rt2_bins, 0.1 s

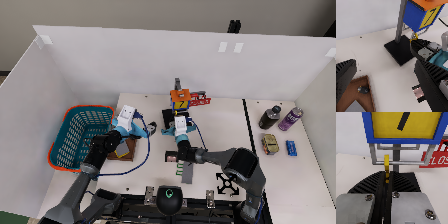R 399 24 128, 94 22 -27, 23 -97 0, 6. L 305 175 232, 75 -36 -56, -39 -92 7, 96. Camera -142 44 952, 57 2 -82, 6 -100 1

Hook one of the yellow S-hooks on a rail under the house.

0 128 128 128 128 128 128 255 128 128 128 128 128 128 0
